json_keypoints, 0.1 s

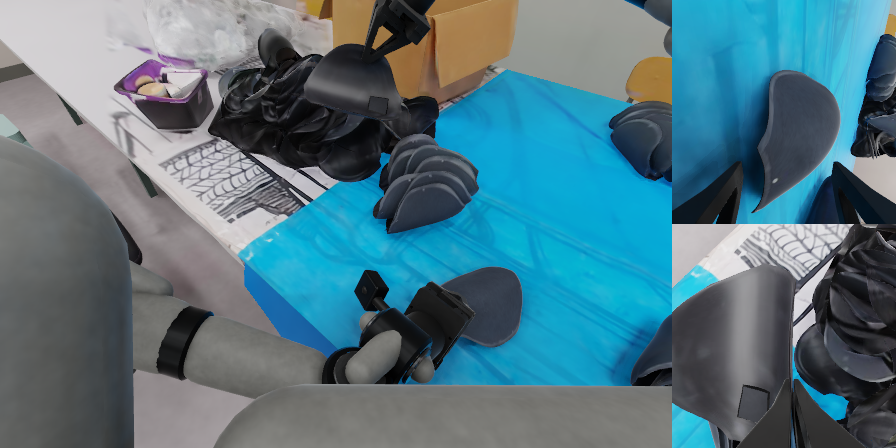R 618 10 288, 7 56 -83, 100 0 8, 2. L 305 -104 43, 59 -62 -51, 35 -37 86, 56. Base. Camera 64 59 483, 69 0 -72, 1 -100 0
{"right": {"points": [610.3, -57.3, 387.8, 607.4, 9.6, 287.6, 629.2, 9.5, 289.3]}, "left": {"points": [233.9, -29.9, 104.1, 318.6, -118.4, 75.4, 291.8, -90.5, 10.2]}, "base": [0.0, 0.0, 0.000]}

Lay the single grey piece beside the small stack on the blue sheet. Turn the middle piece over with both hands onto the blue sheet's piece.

{"right": {"points": [610.3, -57.4, 387.8, 608.3, 9.5, 287.7, 628.3, 9.5, 289.3]}, "left": {"points": [230.5, -2.9, 120.3, 314.6, -92.8, 93.5, 289.4, -64.0, 27.3]}, "base": [-0.1, 0.1, 0.000]}
